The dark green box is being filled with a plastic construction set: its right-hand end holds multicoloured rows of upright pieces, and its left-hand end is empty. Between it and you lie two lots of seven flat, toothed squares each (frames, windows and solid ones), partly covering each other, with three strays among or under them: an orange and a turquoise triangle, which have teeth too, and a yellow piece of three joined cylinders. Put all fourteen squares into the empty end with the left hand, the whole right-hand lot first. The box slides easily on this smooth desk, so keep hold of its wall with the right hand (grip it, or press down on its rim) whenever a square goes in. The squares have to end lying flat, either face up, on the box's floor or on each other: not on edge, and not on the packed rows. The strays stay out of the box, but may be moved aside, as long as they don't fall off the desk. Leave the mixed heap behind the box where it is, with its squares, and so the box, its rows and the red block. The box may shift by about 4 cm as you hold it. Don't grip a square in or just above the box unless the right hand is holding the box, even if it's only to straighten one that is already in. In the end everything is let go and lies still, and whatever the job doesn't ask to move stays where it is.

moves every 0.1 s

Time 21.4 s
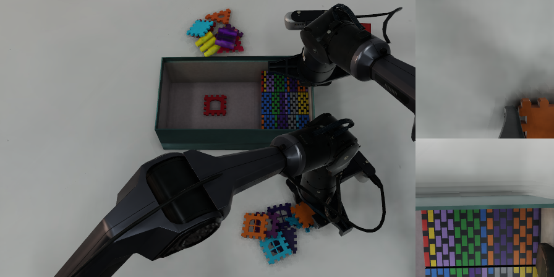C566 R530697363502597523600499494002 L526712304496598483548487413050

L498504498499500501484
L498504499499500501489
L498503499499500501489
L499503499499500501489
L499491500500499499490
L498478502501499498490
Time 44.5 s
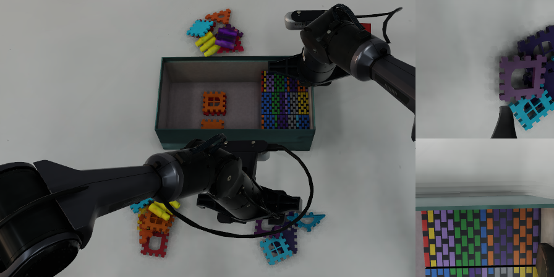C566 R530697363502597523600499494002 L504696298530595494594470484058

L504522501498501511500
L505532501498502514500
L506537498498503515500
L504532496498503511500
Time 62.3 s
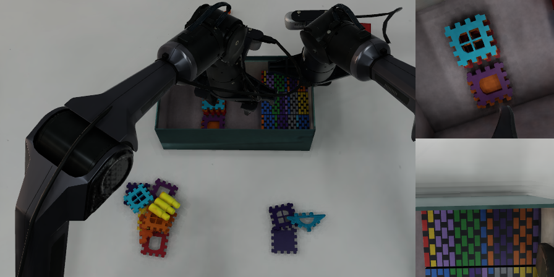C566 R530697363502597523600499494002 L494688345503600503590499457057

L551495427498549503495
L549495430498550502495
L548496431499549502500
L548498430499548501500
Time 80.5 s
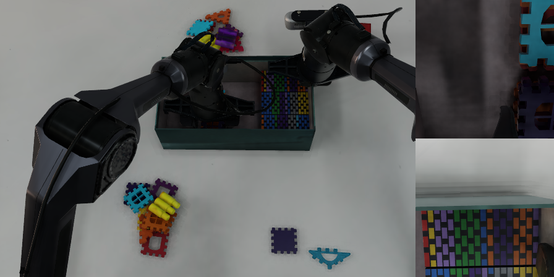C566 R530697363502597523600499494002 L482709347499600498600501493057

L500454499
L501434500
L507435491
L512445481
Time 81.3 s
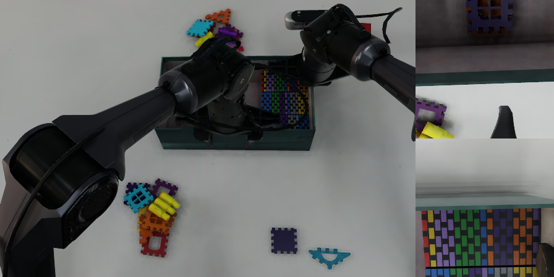C566 R530697363502597523600499494002 L492688327498600497600502493059

L544500428
L544501428
L542503432501498498500
L539503436501498498500
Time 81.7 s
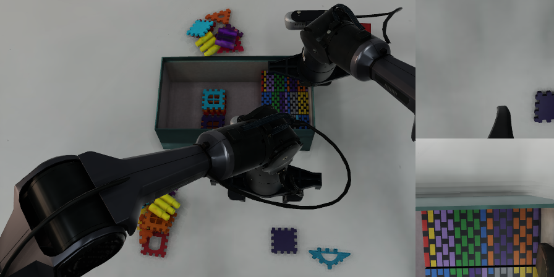C566 R530697363502597523600499494002 L506691303498600498600502493061

L530511452501498498500
L522518465
L512521481
L506520490
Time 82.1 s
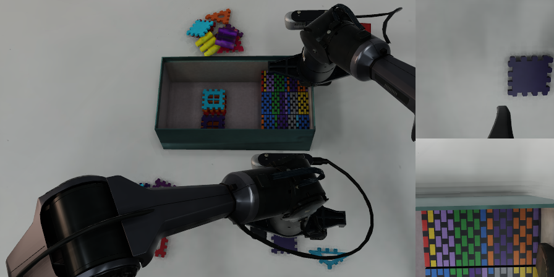C566 R530697363502597523600499494002 L512695292500600499600500495061

L502512496
L501505498
hold
hold
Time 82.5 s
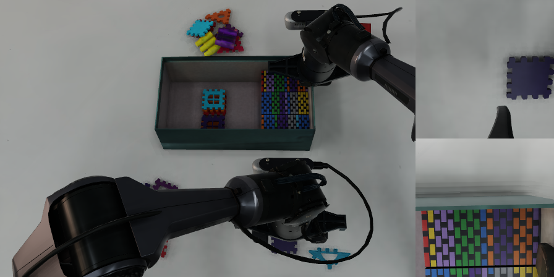C566 R530697363502597523600499494002 L513698291500600499600500495061

hold
L500512499
L500523499
L501533499
L501537499
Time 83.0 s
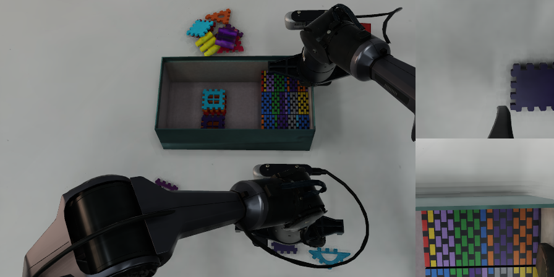C566 R530697363502597523600499494002 L513705290500600499600500495061

L501530500
L501521500
L501512501
L501508501
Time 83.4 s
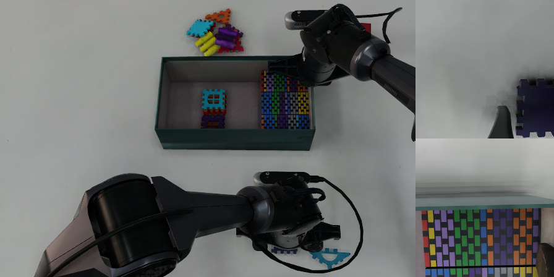C566 R530697363502597523600499494002 L513712290500600499600500495061

L500506500
L500505500
L499503500
hold
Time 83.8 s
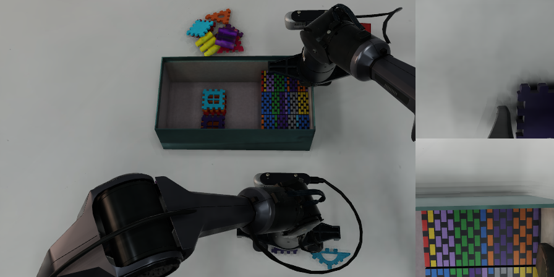C566 R530697363502597523600499494002 L513713290500600499600500495061

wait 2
L499500500
L499499500
L499499500500500500473
L499499500500500501474
L500499500500500500485
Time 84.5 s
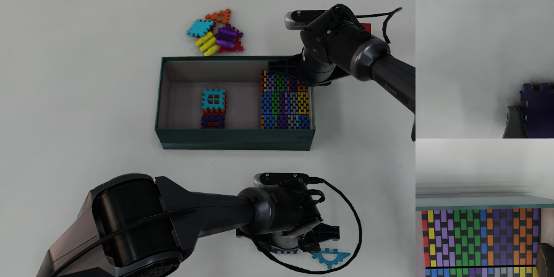C566 R530697363502597523600499494002 L513713290500600499600500495047

L500499500500499500489
L501499500500500500489
L501499500500500500489
L500490500
L500480500
L498467505
L495457509
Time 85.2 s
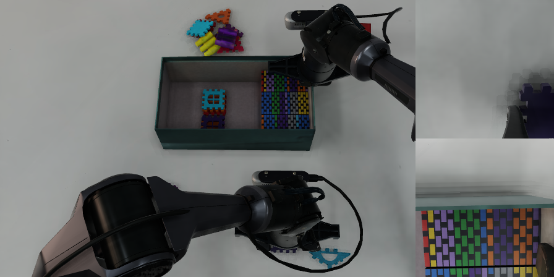C566 R530697363502597523600499494002 L512709290499600499600501495047

L495461511
L495469511
L497480508
L500487505
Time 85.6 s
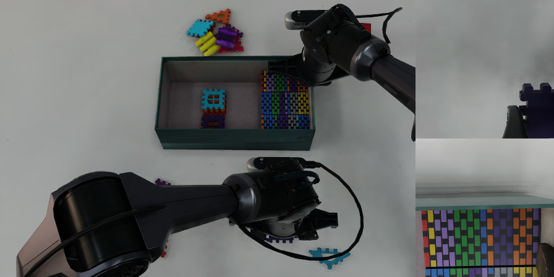C566 R530697363502597523600499494002 L510701293499600499600501495047

L502491504
L502492503
L502492503
L503492503
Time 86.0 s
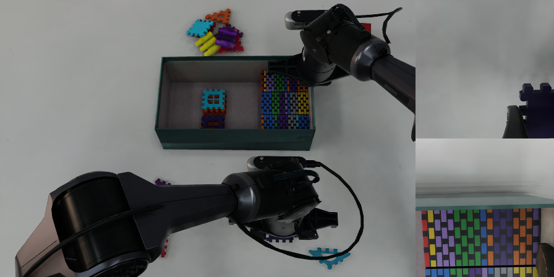C566 R530697363502597523600499494002 L511701293499600499600501495047

L503493503
L502496502
hold
hold
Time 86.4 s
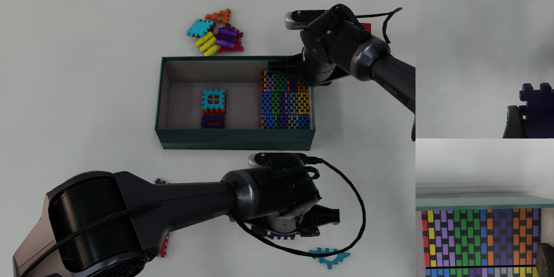C566 R530697363502597523600499494002 L511699294500600500600500495047

hold
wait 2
L495494511
L489488523
L479477545
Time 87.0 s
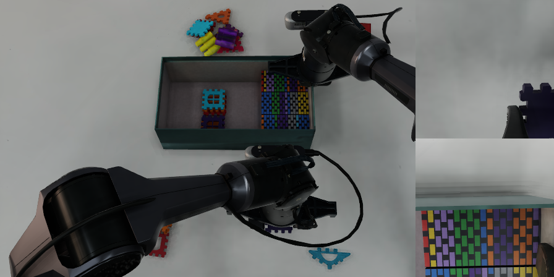C566 R530697363502597523600499494002 L509697298500600499600500495047

L471469562
L465469573501501501490
L463472576
L462482578501502501490
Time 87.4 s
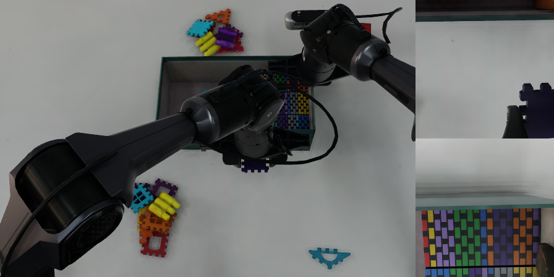C566 R530697363502597523600499494002 L500686323501600501600499496047

L461493579501503500490
L461503577503503500490
L462507575504502499490
L469511564505502499490
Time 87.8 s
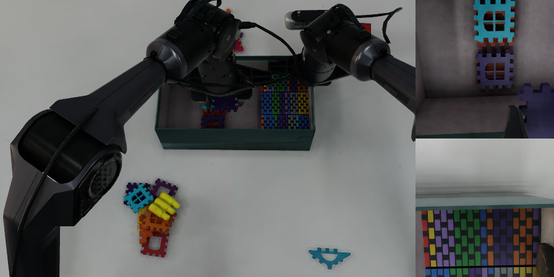C566 R530697363502597523600499494002 L489684347503600505600497495047

L475514554504502499490
L485533534499502501490
L492550519495501503490
L498559506492501504490
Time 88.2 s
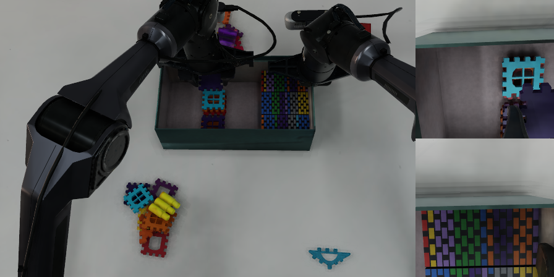C566 R530697363502597523600499494002 L482693362502600505600498494047

L501559501491501504490
L501545500494500503490
L501532500497500501490
L500520500
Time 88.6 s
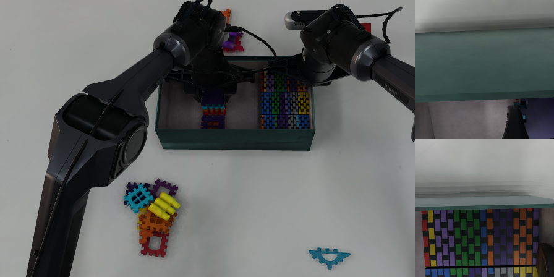C566 R530697363502597523600499494002 L482705362499600499600501493047

L500513501
L500511501500500500514
L500510500500500500511
L500510499500500500507
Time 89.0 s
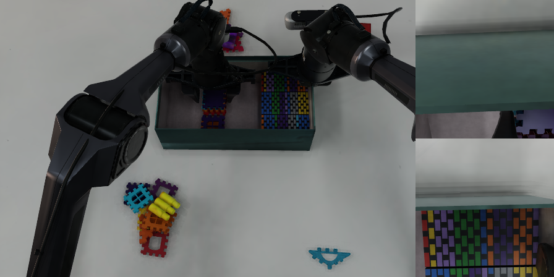C566 R530697363502597523600499494002 L483706362500600499600500493057

L500509499
L500509499
L500508499
L499506499
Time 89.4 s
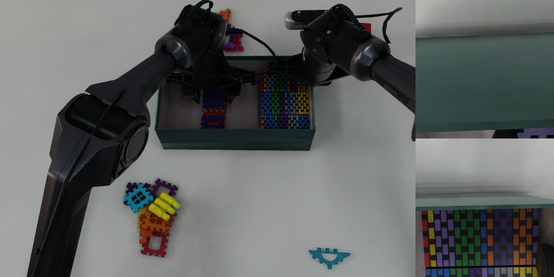C566 R530697363502597523600499494002 L483708362500600499600500493057

L499504499
hold
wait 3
L500488499
L500476499501500500500
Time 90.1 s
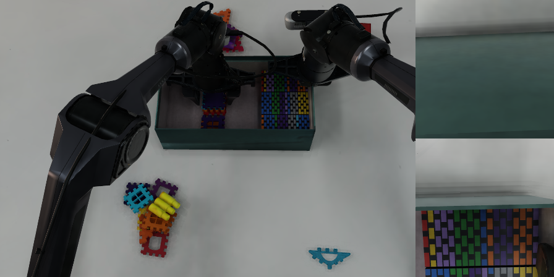C566 R530697363502597523600499494002 L483708362500600499600500493057

L499456499504500498500
L499437500508500496500
L494438492507503497500
L488449483504506499500
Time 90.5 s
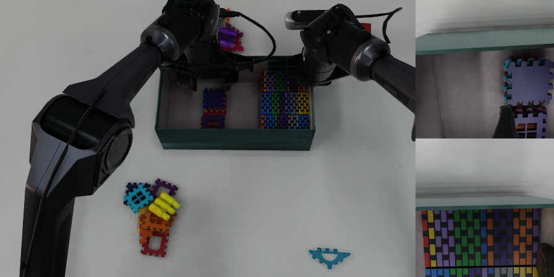C566 R530697363502597523600499494002 L482692361503600506600497491057

L475471463497516503500
L464486448492524506500
L455494437493529506500
L452496433497532504500
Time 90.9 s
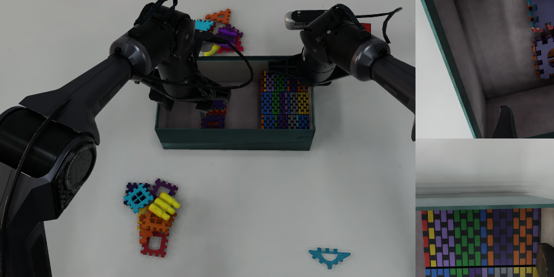C566 R530697363502597523600499494002 L472688347499600498596501471057

L453496434501534501505
L454496438503536500505
L457496443503533499500
L460497447503530500500
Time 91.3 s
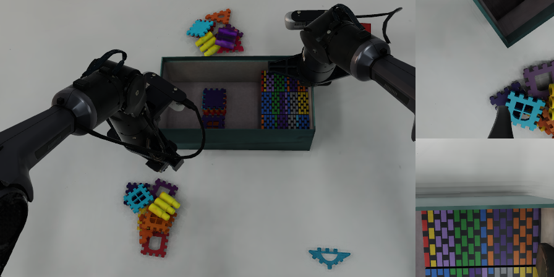C566 R530697363502597523600499494002 L454688322498600497576500435061

L468504459503523500500
L476510469503517500500
L486513483502510500500
L492511493502505500500
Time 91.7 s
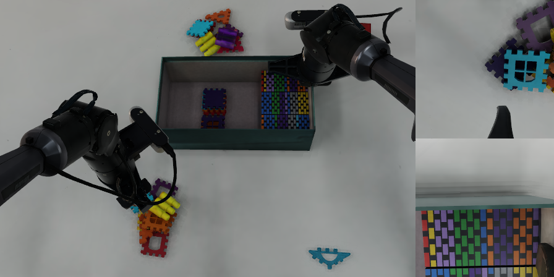C566 R530697363502597523600499494002 L446691312498600497563499423061

L496505499502502500500
L498502501
hold
hold
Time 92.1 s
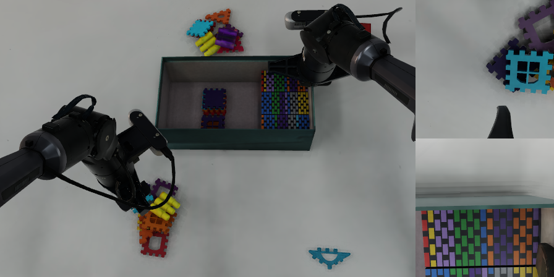C566 R530697363502597523600499494002 L446693311498600499563500422061

hold
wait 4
L497511501494501496500
L495523502488501491500
L496536501485501489500
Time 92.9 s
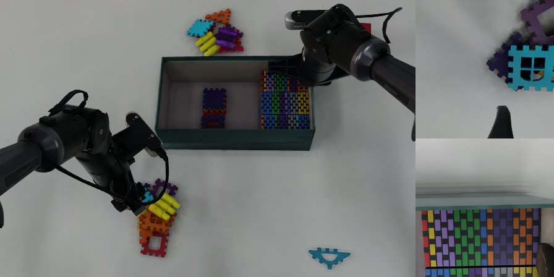C566 R530697363502597523600499494002 L443697311502600491562492422061

L500541501485501488500
L504534501491501492500
L506526502496500495500
L505516503
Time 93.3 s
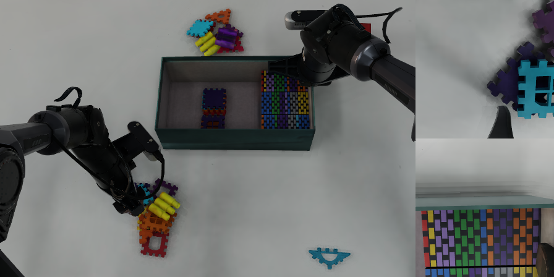C566 R530697363502597523600499494002 L443707311509598481559479422061

L504511501
L504508499
L503507498
L503505497
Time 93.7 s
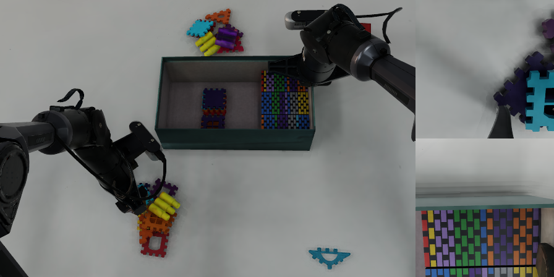C566 R530697363502597523600499494002 L444709312510598483560480422061

L503504496
L502503496
L502503496
L503503496
L502503497
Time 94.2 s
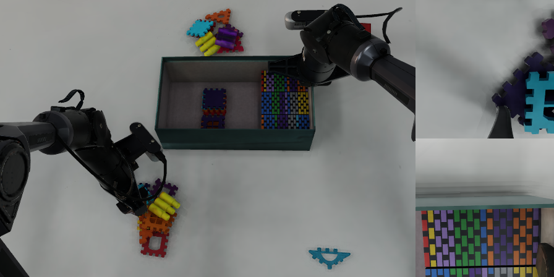C566 R530697363502597523600499494002 L444710311510598482560479423061

L502502498
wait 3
L501502499
L501503499
L501503499
L501502499
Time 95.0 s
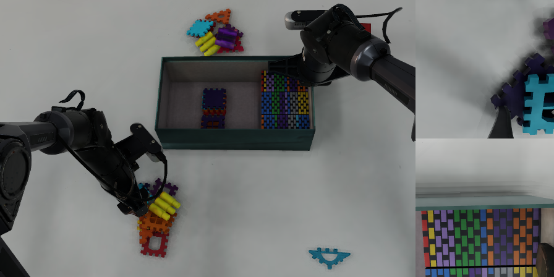C566 R530697363502597523600499494002 L444710311511598481560479423061

L501502499499500500473
L501502499499500500473
L500502498499500500485
L500501498499500500489
